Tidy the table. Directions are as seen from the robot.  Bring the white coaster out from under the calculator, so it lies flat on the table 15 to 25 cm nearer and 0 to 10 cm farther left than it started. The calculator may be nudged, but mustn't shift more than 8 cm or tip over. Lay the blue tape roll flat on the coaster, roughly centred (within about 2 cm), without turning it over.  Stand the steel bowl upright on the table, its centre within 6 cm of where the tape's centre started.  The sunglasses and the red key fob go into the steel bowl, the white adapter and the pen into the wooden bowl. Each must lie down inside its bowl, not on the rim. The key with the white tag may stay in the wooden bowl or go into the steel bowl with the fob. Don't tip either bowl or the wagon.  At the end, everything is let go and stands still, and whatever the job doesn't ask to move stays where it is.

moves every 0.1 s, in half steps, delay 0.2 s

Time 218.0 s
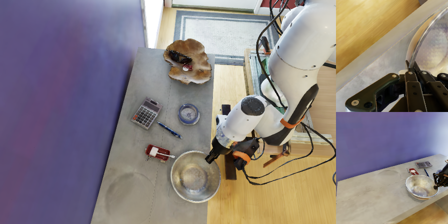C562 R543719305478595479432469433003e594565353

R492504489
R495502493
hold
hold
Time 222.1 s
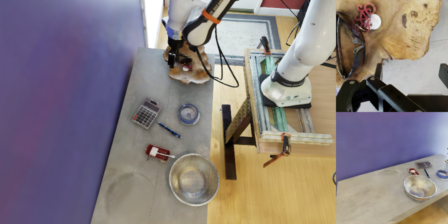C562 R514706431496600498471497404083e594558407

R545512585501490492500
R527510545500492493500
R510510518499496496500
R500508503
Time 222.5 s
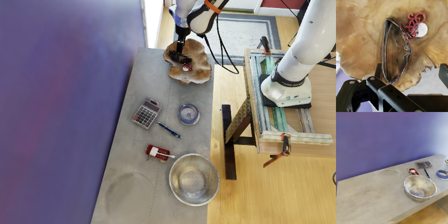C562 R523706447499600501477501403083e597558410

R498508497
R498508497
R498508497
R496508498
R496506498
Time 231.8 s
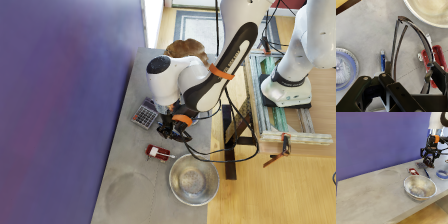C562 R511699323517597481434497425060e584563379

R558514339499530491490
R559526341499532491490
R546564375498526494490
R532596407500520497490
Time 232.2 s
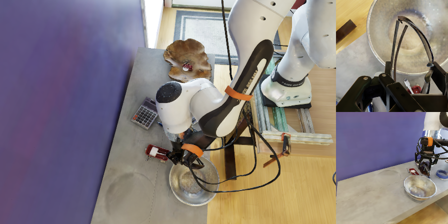C562 R522698298520595477426500433060e582565372

R511628450500516500490
R497646478503512500490
R485630496504510502490
R481608501505508504490
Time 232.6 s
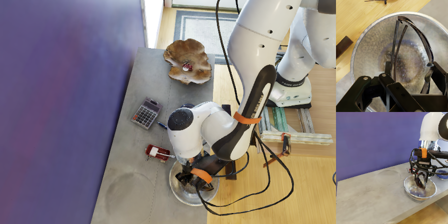C562 R528712286522594474422501438060e576572366

R480578499505504507490
R483558500506502508490
R486538500506500508490
R487524502506500508490
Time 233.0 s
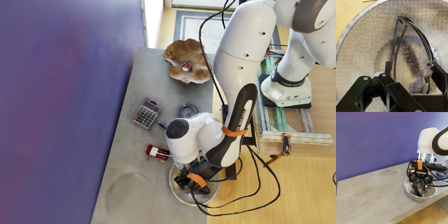C562 R527725286523594473420502440060e570580364

R488516504506498508490
R489514505506498508490
R490514507506498508490
R493514507506498508490
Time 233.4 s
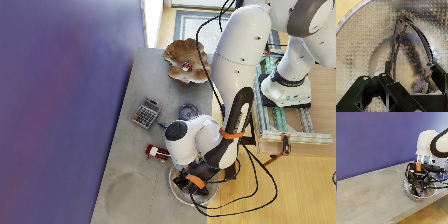C562 R527726285523593472420502441060e568582363

R495512506505500507490
R498510504503502505490
R500504503
hold
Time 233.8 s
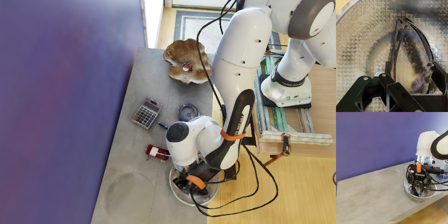C562 R526728286520595474421500439060e569583362

R502498503
R502498503
R502498503
R502498503
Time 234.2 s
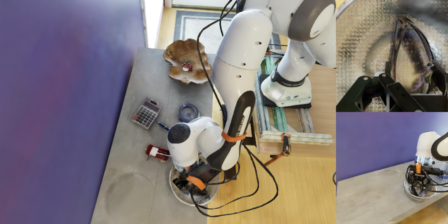C562 R526728286519595475420500440060e569583361

R502498503
R502498503
R502498503
R502496503
R501496502
R501496502
R501494502500500500515
R501492502500500500515
R501470502500500500515
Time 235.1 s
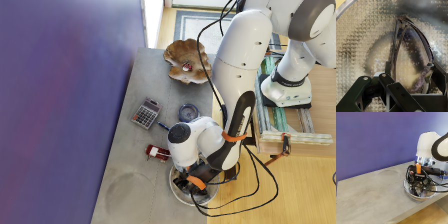C562 R526728286519595475420500440060e569582361

R501450502500500500508
R502402503500496497500
R507362503499492496500
R497360520500476493500
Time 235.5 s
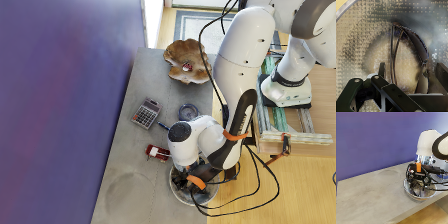C562 R524724286517595475420499440075e571579362

R484374540499462491500
R457424574496444491500
R429470597495432489500
R405506611492428486500
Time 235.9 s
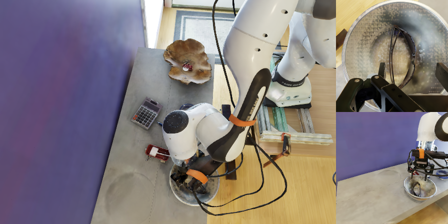C562 R522705291522595479429500429075e576572367

R390526612490428485500
R402532586490440485500
R419534559489450488500
R450526523491466491500
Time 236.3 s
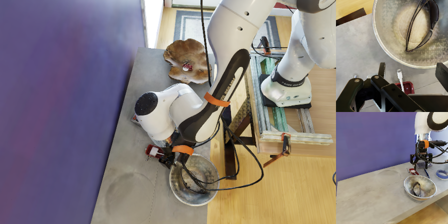C562 R508704311531594488456502410075e572574373

R472518498493478493500
R486510488495486493500
R492504486495490493500
R494502485497492495500
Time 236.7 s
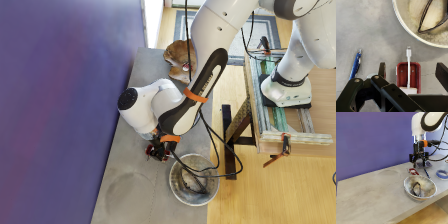C562 R503707315534594489466501406075e567579375

R495504486497492495500
R495506489497494495500
R494506492
R497504495
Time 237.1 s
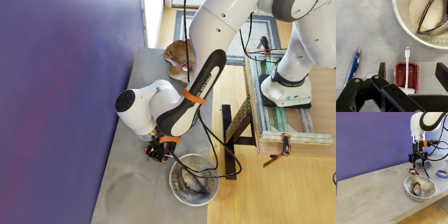C562 R503707314536593490469501405075e566581375

hold
hold
R502496499
R503496500
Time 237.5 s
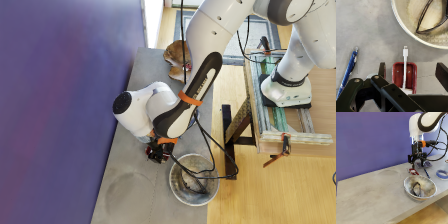C562 R502708314537592489470501404075e565583375

R503496500
R503496500
R503496500
R502496503
R502496503
R502496503
R512518499500502500460
R519538496500502500460
R527560493500502500460
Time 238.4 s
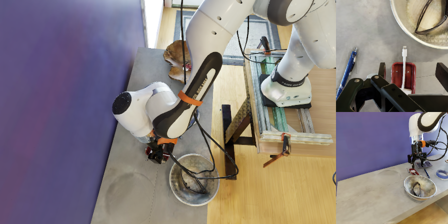C562 R502708313537592489471501404072e564583375

R529578489500504503463
R525580487500504503472
R521576488501504504482
R513562491501504504491
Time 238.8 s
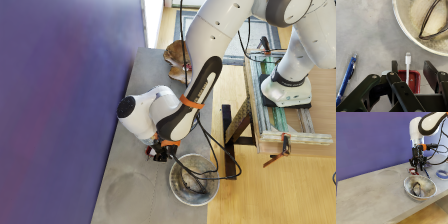C562 R507715313538592489471501404034e563584374

R505550494502504506500
R500534497502504506500
R496524501502502506500
R493518500502502506500
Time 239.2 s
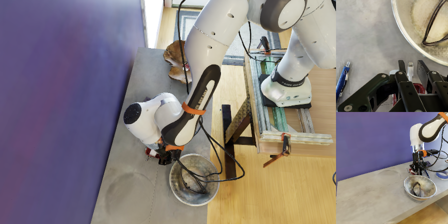C562 R509721311539591488471500404025e562587374

R493516500502502506500
R493516500502502506500
R493516500502502506500
R496514501503502505500
R498512501
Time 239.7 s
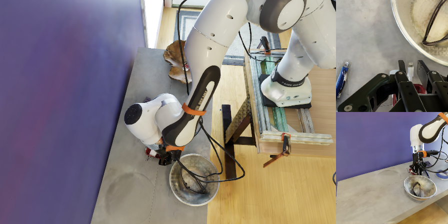C562 R509722311538592488470500405025e562587373

R500506500
R498502501
hold
hold
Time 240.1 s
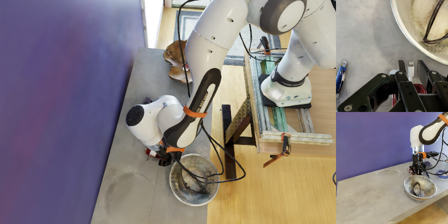C562 R509723311537592489470500405025e562588372

hold
hold
hold
R500498500500500500476
R500498500500500500476
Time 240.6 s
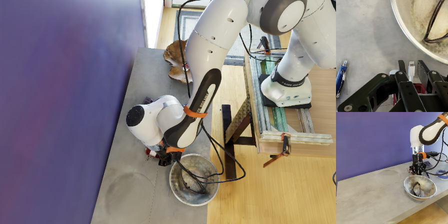C562 R509724311536592489469501405025e562588372

R500498500500500500479
R500498500500500500488
R500498500500500500492
R500498500500500500492
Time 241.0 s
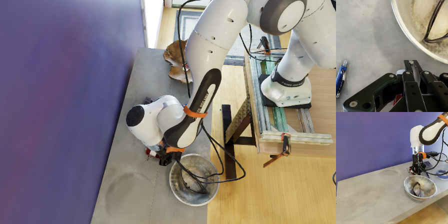C562 R509724311536593489469501405009e562587372

R500498500500500500492
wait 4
R494474502
R486448505
R485418518
R487394531
R500396542
R511408546498500494492
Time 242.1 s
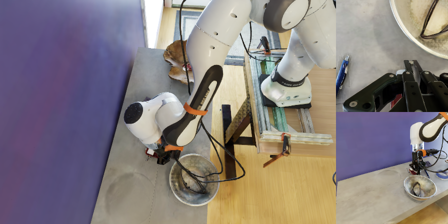C562 R505716313534593490470501405009e564584373

R523440533495500493492
R530468518494498492492
R531486505493498493492
R529494496491498491492
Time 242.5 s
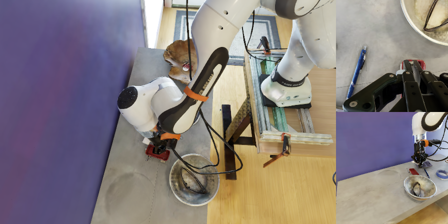C562 R503705319533594492468503405009e568578376

R525494494491498491492
R521492495493498493492
R515492497494498495492
R510492500
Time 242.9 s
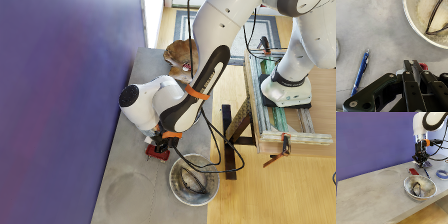C562 R505706319535593490468502405009e569577376

R506494501
R503496500
hold
hold
